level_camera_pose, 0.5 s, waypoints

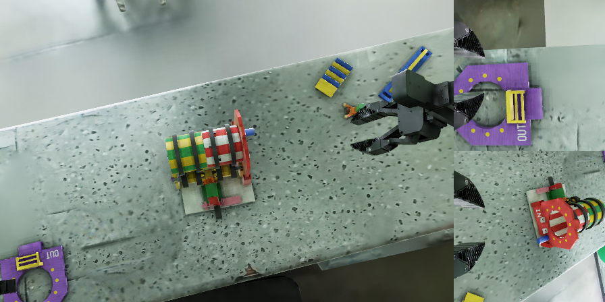R 267 805 304, -57 82 6, 9 -1 100, 45. L -488 947 2, 0 100 6, 98 -1 19, 46. Camera 1018, 0 95 31, 100 0 0
R567701326443582506509499600045 L378737251500600506598499519046

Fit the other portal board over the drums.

R567701326443582506509499600046 L377738249499600504597500524046
